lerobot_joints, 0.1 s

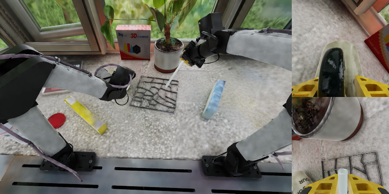R joints 16 94 74 -29 -6 48, 425 -165 183, 61 29 -74, -30 -78 -56, 9. L joints -38 100 44 10 -54 -79, 379 192 94, 82 40 -41, 57 -58 58, 31. Camera -91 -2 560, 60 3 -80, 3 -100 -1
{"right_j1.pos": 16.4, "right_j2.pos": 93.9, "right_j3.pos": 74.4, "right_j4.pos": -28.7, "right_j5.pos": -6.0, "right_j6.pos": 48.2, "right_grip.pos": 9, "left_j1.pos": -37.5, "left_j2.pos": 99.8, "left_j3.pos": 44.0, "left_j4.pos": 10.2, "left_j5.pos": -54.2, "left_j6.pos": -79.5, "left_grip.pos": 33}

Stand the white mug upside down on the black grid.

{"right_j1.pos": 16.4, "right_j2.pos": 93.9, "right_j3.pos": 74.4, "right_j4.pos": -28.7, "right_j5.pos": -6.0, "right_j6.pos": 48.2, "right_grip.pos": 2, "left_j1.pos": -32.3, "left_j2.pos": 92.6, "left_j3.pos": 43.0, "left_j4.pos": 5.4, "left_j5.pos": -33.9, "left_j6.pos": -75.5, "left_grip.pos": 33}
